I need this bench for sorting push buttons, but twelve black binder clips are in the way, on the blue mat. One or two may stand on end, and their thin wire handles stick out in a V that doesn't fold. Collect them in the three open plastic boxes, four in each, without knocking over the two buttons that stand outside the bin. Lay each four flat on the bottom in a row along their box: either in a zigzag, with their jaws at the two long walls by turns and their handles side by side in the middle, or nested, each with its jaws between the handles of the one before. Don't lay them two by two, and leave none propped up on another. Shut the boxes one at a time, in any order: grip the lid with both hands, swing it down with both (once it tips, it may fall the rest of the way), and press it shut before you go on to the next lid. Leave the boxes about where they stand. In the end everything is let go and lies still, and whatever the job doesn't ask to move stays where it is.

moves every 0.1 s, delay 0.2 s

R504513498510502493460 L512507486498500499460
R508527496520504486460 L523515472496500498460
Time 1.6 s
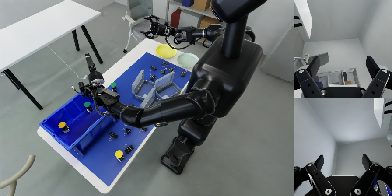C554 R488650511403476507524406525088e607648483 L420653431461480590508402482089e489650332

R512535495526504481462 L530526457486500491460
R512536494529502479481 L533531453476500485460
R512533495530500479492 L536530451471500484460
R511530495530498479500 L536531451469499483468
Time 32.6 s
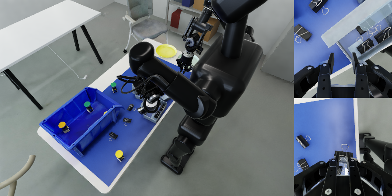C554 R563714462497600503422495562020e587592475 L500719381492597521594500534038e495595359

R483498471500465500493 L455505492501533509500
R481502472499466500494 L454507492501533509500
R478505475500466501493 L453507493500532509500
R476508477500466502490 L461507494500525507500
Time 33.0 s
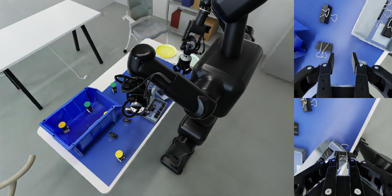C554 R557713450495600500401495517020e578590466 L483720378493596527598512485038e494596358

R474510477500465502490e480512486 L468506495500519506500e491514493
R472512478501466502504e482516488 L484504496500510503500e494507493
R471514476500467502500 L494501498
R474513480500472502490
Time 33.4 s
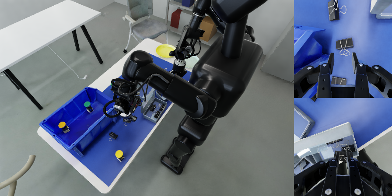C554 R546716440493600497406492467020e569593459 L468722376492595530586522454038e491601357

R478511485501478502490
R488506492501488501504e496512503
R497503497500496500500e501508509
R500501500500501500490
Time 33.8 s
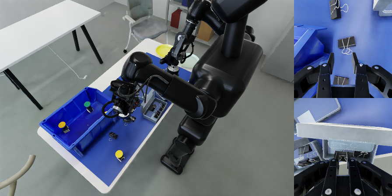C554 R536721433491599495426490434020e563599454 L467722376492595531585522453038e491602357

hold
R500500501500500500504
hold
R500499502500500500490
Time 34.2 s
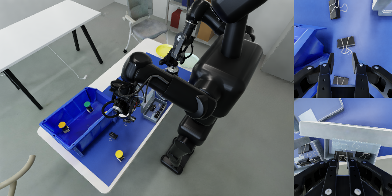C554 R536721432491599494425490434020e563600456 L467722376493595531585522453038e491602356

hold
R500500501500500500504
hold
R500500501500500500490
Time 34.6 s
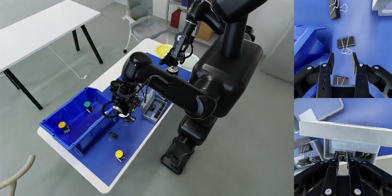C554 R536721432491599494425489434020e563600456 L467722376493595531585522453038e491602356

R500510500 L500514502
R501520500 L499529505
R505525495 L500531506
R507524492e498529511 L500526504
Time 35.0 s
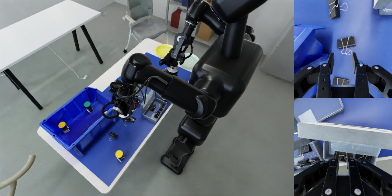C554 R536724433491599494425489434020e563602456 L467726376493595531585522453038e490604357

R505520493e501528514 L500517503499500500490
R503516494 L500511502499500500490
R500510497 L500505502500501500477
R500507497 L501502500500501500482
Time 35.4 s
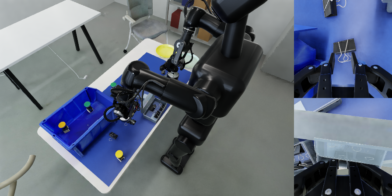C554 R538732431491599494426490434020e562611459 L467734378493595530586521453033e489613358

R500503499500501500514e503509507 L501500501500500500489
R500501500500501500511e503507507 L501500501500500500493
R500500498500501500508 L501500500500500500493
L501500500500500501493
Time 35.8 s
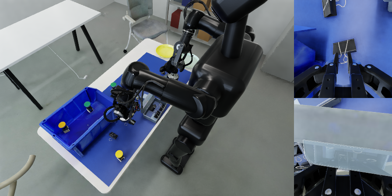C554 R538734431491599495425490434026e562615460 L467735378493595530585521452020e488614358

R500500498 L500500501
L500500501
L500485500
L500469500
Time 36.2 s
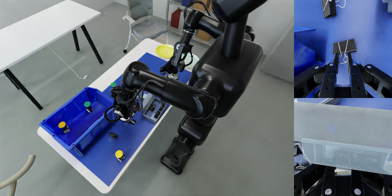C554 R538735431492600495425490435030e562615461 L467735378493595530585522452020e489613359

R501481501 L508463496499490499490
R502463501e512471510 L519466492498480498490
R502455504496509503500e523467520 L535477490498471497490
R504457506493518506500 L541485491498467498490e506476489
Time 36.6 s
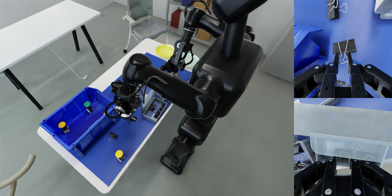C554 R539730430492600495425491435030e564612462 L470725376492596528590519460020e491603358

R509459514490525507517 L546492493498466497490e503487492
R512460518488528508517 L545494500500465498490
R513465526486530507511 L545498508500466499490
R513470528485529507500 L545501514500467500490
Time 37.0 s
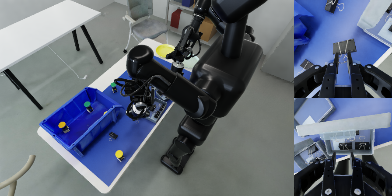C554 R541713434482597487412478459040e578601473 L486720373483597519598516508020e493595356

R512476534484529506500 L541503522501468501490
R512479535482529505500 L539505528501469501490
R511481538481529504500 L528505530501476501490e519514536
R512483540481528503500 L519504528501483501490e522507533
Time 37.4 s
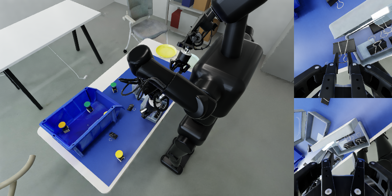C554 R546701445466591477406465503046e606597484 L502720380474596509582517555020e495600363

R512483543481526502500 L506501518501492502490
R512484543480525502500 L502500506
R509488537484520501500 L499500498e511493509
R509492531488514500500 Le513492510
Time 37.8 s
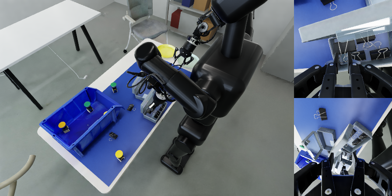C554 R550693459452581467417469546046e629600484 L508721389472596505568516571020e500604373

R505496516494507500500 L497498500
R503500507 L498499499
hold
hold
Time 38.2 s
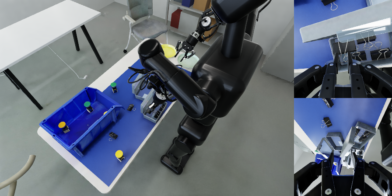C554 R552690469445576465426476563046e637602483 L508721389472596505568517571020e503602375

hold
hold
hold
hold
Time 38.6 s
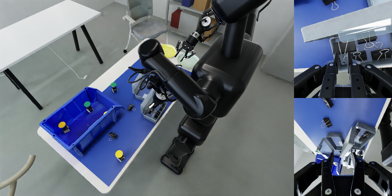C554 R552690469445576465426476563046e637602483 L508721388471596504568517572020e503602375

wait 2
R487504485499498499500 L500510500
R475507470498497497500 L500519500
R466509456498494496500 L495524500
R462511452497493496500 L491523500
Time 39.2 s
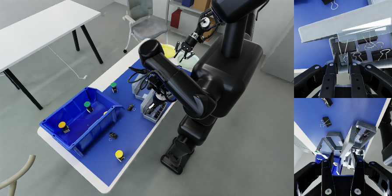C554 R549691466446576464426478563046e632601484 L508723388472596504568517571020e503604375

R461512449496493495500 L493519500
R461512451496493495500 L497516500
R460511451496493496500 L500512500
R459512451496493496500 L500508500
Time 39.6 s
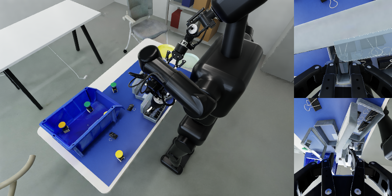C554 R534695448454577456420486559046e610602486 L505731389471596504568517572020e502611377

R462511454497494496500 L500504500501501500514
R466510457497494497500 L499501501501500500511
R473507466498496498500 L500500500500500500509
R478506474498497498500
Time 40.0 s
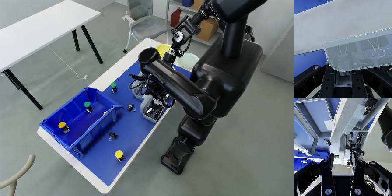C554 R517700427464577448415495552046e586607481 L505734389472596505568517571029e502613377

R488503486e488510494 L502481500
R495501495 L505462499
L504463499506491497500
R498499501 L502473499512482493500
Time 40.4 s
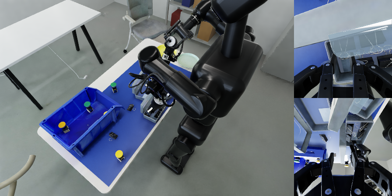C554 R512701421467577445413498550046e578611477 L507727388472596504569517571030e500609374

L502479496515475489516
L503479494515472487516
L503481492514471485510e476492444
L501482492514472484500e481494441
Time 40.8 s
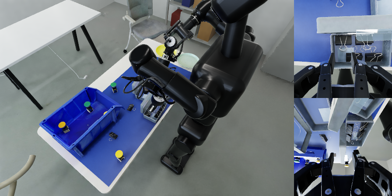C554 R512701421467577446413498550046e579611477 L508718387481597514549497587040e494602363

L497483491512472484500
L495483491511471483500
L491483495510471482500
L488484498510472481500
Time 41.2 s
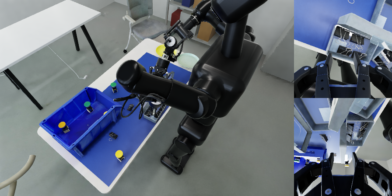C554 R512701421466577446413497550046e579611477 L510711384496596527509474596045e487599340

L483487502509472480500
L480489502507472480500
L478491503505474479500
L479493504505475478500
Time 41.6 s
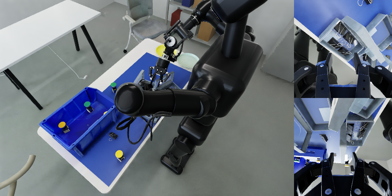C554 R512701421466577446413497550046e579611477 L506705384511591540463467587045e488600319

L477494504504475478500
L478495504503476476500
L479496504502480479500
L480498504500484482500
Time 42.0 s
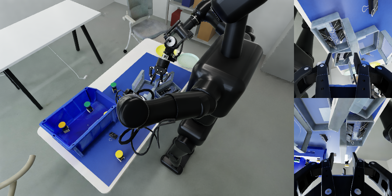C554 R512701421466577446413497550046e579611477 L499702386524582551426481565045e489603311

Re498496498 L489499502500492490500
Re498496498 L497500500
L502500499
hold
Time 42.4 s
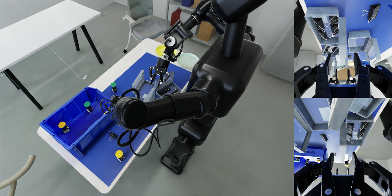C554 R512701421466577445413498550046e578611477 L492701388529576557413496549045e488605311

hold
hold
hold
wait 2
R495512491 L505512510
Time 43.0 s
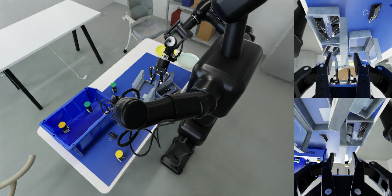C554 R512701421466577446413498550046e578611476 L493701387530576557413497550045e488606312

R490524483500500501500 L510523520
R492525481 L512524520
R494520485 L510520515
R496510492500500500470 L505511508500500501471
R500503496500500500470 L503504503500500501471
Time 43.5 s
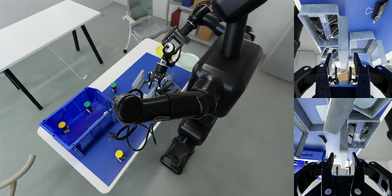C554 R508709416465577446414496550046e573616474 L496708393530576557413497550045e485610318

R500500499500500500481 L500501501500500500481
hold
hold
hold
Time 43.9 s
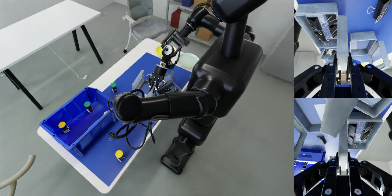C554 R507710415465577446414496550020e572618473 L497710395530576557413496550020e484611320

L500501500499500500507
hold
hold
R503500498502500503500 L502500498502500504500
R506500496504500506500 L505500497504500507500
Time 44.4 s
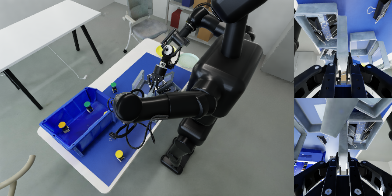C554 R507710415465577446414496550020e572618473 L497710395530576557413496550020e484611320

R511500493506500510500 L510500494506500510500
R513500492507499513500 L512501493507500513500
R516501491508499515500 L515502492509499514500
R516502491509499516500 L515502491509499515500
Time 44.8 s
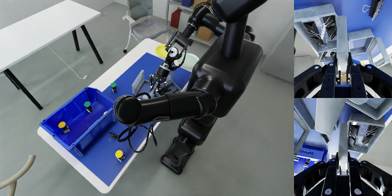C554 R510710414454576453416479549020e573618474 L499710394518575564416478549020e485612316

R517504490508499515500 L516504490509499514500
R516505490508500515500e501526501 L515505490509500515500
R516508490509500515500e504536501 L515508490509500515500
R517510490509500515500 L516509491508500514500
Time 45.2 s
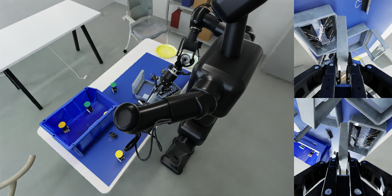C554 R514711411438569462423455545020e574622475 L503710391502568573423455545020e486616312

R516510491508500514500 L515510491508500513500e506539490
R516511492508499513500e538563507 L515511492508500513500e518545470
R510507496502501507515e531542505 L509507494504499507515
R504503498498502501515 L504503496501498500515
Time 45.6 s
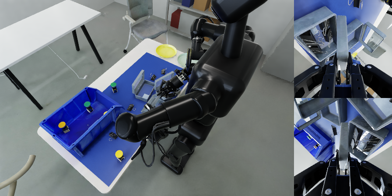C554 R519713408424558470435432535020e577637475 L507713389489557581436433538020e487628310

R499500502500501500510 L500500499500499500510
R499500503
R500500502
R499500502
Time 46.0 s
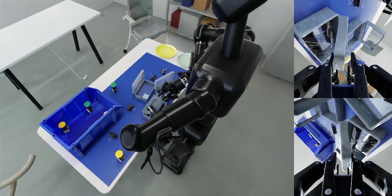C554 R521715407422555471438431536034e584646476 L509714387486555582438430536034e490634305

hold
R508494504 L501494491
R517488507 L503488482
R521487507e525499514 L502487478
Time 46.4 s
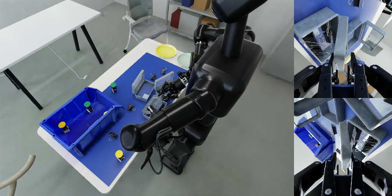C554 R521714407422555471438430536034e585646477 L510714387486554583438430536034e490634304

R520488507e528501513 L501488479e515483472
R510501496497502493467 L507500494496500494466e511494482
R500512484495502486467 L513515504492499487466
R494518479494502483479 L514519513492500484479
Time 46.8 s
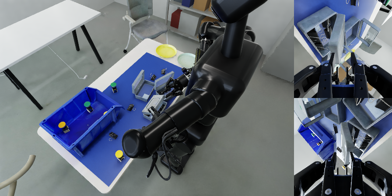C554 R528710410422556472437431536028e591645480 L511709381487555582437431536028e493629298

R493521482494502483500e487509489 L514522514491501483500
R495519489495502487500e490506491 L508519510493501487500
R498517495496502490500 L504516506495501491500e498507506
R499515498499501494500 L501515502497501496500e500509503
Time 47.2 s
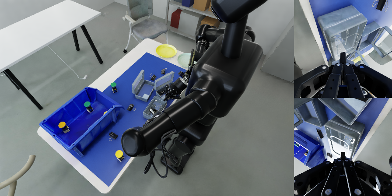C554 R527718403437571469424451543000e587648477 L516718384499567574424452543000e492631300

R498513499 L501514500
R500511498 L502512500
R502509499e494498497 L502509500
R501506499e493496498 L502506500
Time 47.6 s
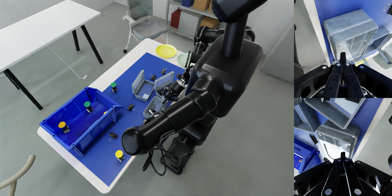C554 R526724403441574469422458546000e585649475 L516723384504570572422457545000e491634302

R502507500 L501505499
R503507501 L501505498
R504506502 L501505497
R504506502 L501505496
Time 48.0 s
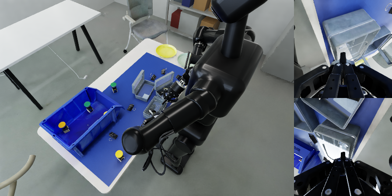C554 R525724402440573468422457546000e584648475 L516724386504568573422457545000e491635303

R504506502 L501505496
R505506502 L501505496
R505506502 L501505496
R504506502 L501505496
R504506502 L501505496
R509489508499501498540 L501505496
R514473513497503498540 L501505496
R513459524494506499537 L501505496
R511455533491508499517 L501505496
R513464545489509498506 L506495502497502499540
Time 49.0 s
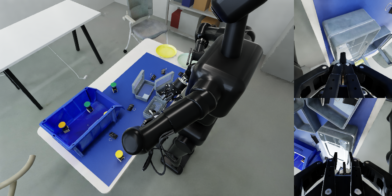C554 R530716406441573467423462551041e591641480 L516724386504568573422457545000e491635303

R515473552489510498500e557454522 L512485508496503498540
R517483559490511497500e561458513 L511478529494508497537
R519489560489511496500 L504475550493511497518
R519494562489511496500 L499470563494513498506
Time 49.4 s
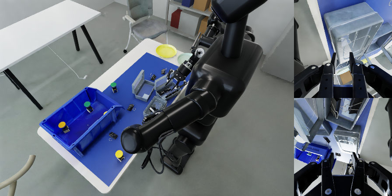C554 R535704421439570462428473564046e608628489 L519722388508572569422461549034e490634306

R519495562490511496500 L498470561494514497500
R518499557492510497500 L495470561495514497500
R516501552493509497500 L494471560495514497500
R514504540494506497500 L495475556495513497500
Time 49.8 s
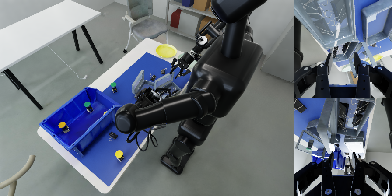C554 R542701444437566458437488577046e628617488 L519712409523579557430472566046e484629323

R510505531496504498500 L495478553496511497500
R506504516498502499500 L496484542498508497500
R503503506 L497488533499506498500
R502501500 L500495516499503499500
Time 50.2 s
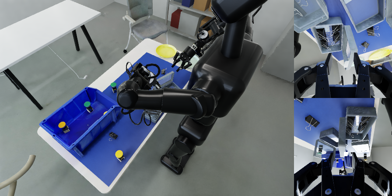C554 R547701458436564458442496582046e633615487 L517702430536581547440481578046e483624343

R502501500 L501497506e503493509
Le501493504
hold
hold
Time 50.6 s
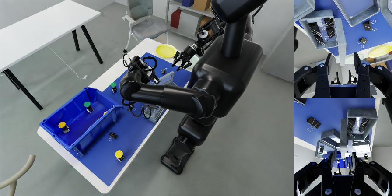C554 R547701459436564458443496582046e633615487 L516700436538581545443483580046e485623350

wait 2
R490511493 L508513507
R480521486 L514526513
R480521483 L516528511
R485516487 L512522509e508508519
